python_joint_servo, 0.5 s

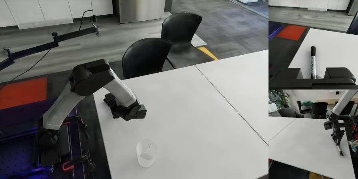R joints 1 133 72 -53 -57 -117, 306 124 16, -23 83 -50, 96 26 -2, 13. Camera 211 -426 773, 25 64 -73, 94 -34 2
arm.servo_j([0.012, 2.321, 1.255, -0.928, -0.990, -2.045])
arm.gripper.move(0.013)

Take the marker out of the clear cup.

arm.servo_j([0.014, 2.314, 1.245, -0.914, -0.989, -2.039])
arm.gripper.move(0.029)
